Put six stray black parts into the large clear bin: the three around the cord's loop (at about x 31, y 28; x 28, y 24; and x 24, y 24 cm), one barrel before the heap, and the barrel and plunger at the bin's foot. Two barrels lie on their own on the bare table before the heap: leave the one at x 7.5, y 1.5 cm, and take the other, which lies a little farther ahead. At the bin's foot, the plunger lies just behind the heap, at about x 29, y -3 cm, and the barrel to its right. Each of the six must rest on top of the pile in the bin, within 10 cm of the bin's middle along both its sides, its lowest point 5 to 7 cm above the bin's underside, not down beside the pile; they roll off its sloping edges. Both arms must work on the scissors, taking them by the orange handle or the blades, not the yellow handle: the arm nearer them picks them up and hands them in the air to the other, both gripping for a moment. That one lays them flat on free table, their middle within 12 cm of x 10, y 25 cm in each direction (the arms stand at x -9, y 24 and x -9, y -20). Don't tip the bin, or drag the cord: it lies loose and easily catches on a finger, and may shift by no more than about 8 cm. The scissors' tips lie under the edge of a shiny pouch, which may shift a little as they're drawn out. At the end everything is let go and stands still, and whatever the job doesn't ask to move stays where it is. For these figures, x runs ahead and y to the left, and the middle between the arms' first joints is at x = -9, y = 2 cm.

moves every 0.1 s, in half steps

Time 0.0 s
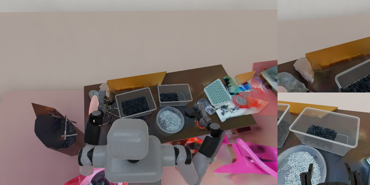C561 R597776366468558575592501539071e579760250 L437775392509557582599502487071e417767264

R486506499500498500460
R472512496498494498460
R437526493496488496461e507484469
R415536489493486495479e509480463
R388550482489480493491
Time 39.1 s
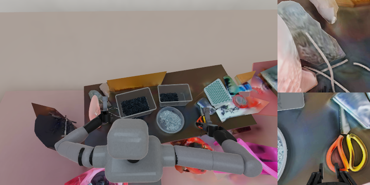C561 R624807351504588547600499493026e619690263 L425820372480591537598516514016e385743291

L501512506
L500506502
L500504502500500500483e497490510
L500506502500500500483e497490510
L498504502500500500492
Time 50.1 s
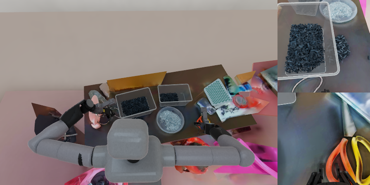C561 R625820355505590544600500490021e621699274 L451784363556582514524500403004e370710290

R500504498498502502474 L569448574506488481497
R502502500500500500484 L589478575503492490497
R502502500500500500487 L595500580504492498497e550564586
R500502500500500500487 L603524573500496500497e566570593
R500502498500500500487 L600540569498496502497
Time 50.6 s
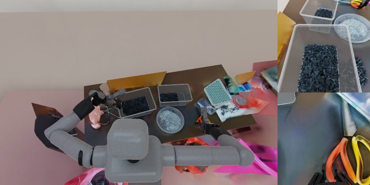C561 R625820355504590544599500490014e621699274 L470782380559579519531500405004e379720305

L588556565497498506497
L583564557497500508497
L564568545497500510497
L551566534497502512497
L530558521497500512497
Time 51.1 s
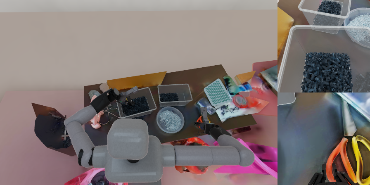C561 R625820355504590544599500490014e621699274 L489799393551584517532500405004e398730323

L519548510497500510497
L508534505497500508497
L504524502
L502510502
hold
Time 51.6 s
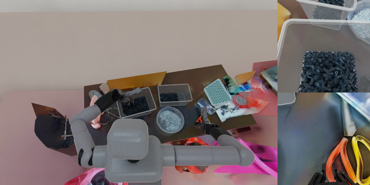C561 R625820355504590544599500490014e621699274 L491805394547587516532500405004e404731326

hold
hold
R499498494 L500500500500500500514
R501496488498500500490 L500500500500500500514
R500488476494500499490 L500500500500500500511
R501482470492500499490
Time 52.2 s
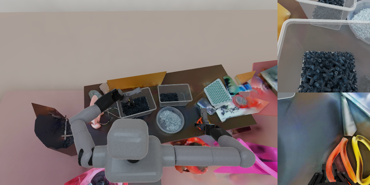C561 R625820351505591541599500490014e620697272 L491806394547587516532500405016e404731326

R500460474 L498490500
R498442480 L498480500
R493416493508498499490 L494456499
R490398501512498499490 L490438499502502498500
R479388514516494501490 L479418494505506493500
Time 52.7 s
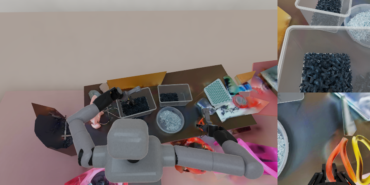C561 R622804346503591542600500492014e619688260 L490797393549586515530499405016e400728325

R470386521516490501490 L469410487505508490500
R448404531514482501490 L460410475505510488529
R431420536512474501490 L457414468505512486529
R405446542508464501490 L456426456505514490520
R396460549504458502490 L457434448505516492505
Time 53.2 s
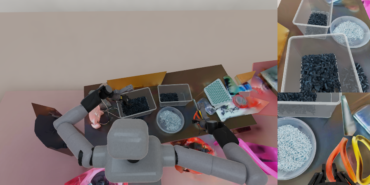C561 R605787352492587548599502514014e616684254 L481778384559580511519500402045e386720317

R382470553502454502490 L464442437504516496500
R382470555504452502490 L466448435502516500500
R378470555504452504490 L473456440500514502500
R380470555504454504490 L476464452502510502500
R380472547504454504490 L483474467502508502500e484494473
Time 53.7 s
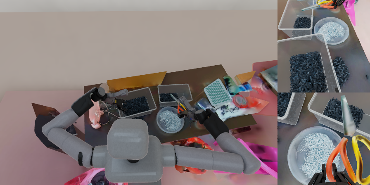C561 R575782362471587540585504553014e620692266 L474767369560580504507500400045e378713308

R381474539504454502490 L488480477502506500500e490498481
R379478521504456504490 L495490488
R376480507505456506490 L496496496
R377486489504456504490 L498498498
R374486481506456503490
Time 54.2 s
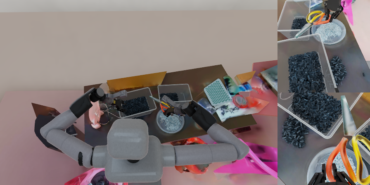C561 R546780363456586527558504581014e620703282 L473766367560580504505501400045e377713306

R373486475507456505490
R373488475507456505490
R375490473504456504490
R375490471505456506490
R389490476505462506490
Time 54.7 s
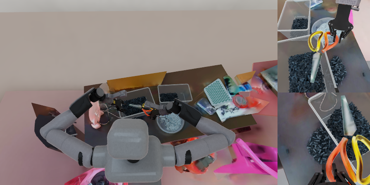C561 R518779356447584512526503596014e615711298 L473766367560580504505501400045e376713305

R404490480504466504490
R433492490504476502490
R453492496504484502490
R480494502502494502490
R494494505
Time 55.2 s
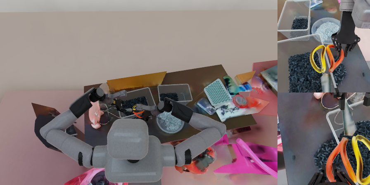C561 R503779352444583503508502600014e609716309 L473765367560580504505501400045e376713305

R501494506
R501494506
R501494506
R501494506
R501494506
R501494506
R501496506
R500496504
R502498504
R502498504
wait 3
L506508499
L512516499
L524532498500498502500
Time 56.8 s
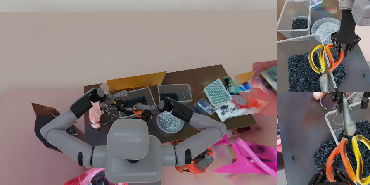C561 R503778352444582503508501600014e609716309 L474766367560580504506501400045e377714306

L530544497
L530542493
L524534498498498500500
L514524501
L510516499
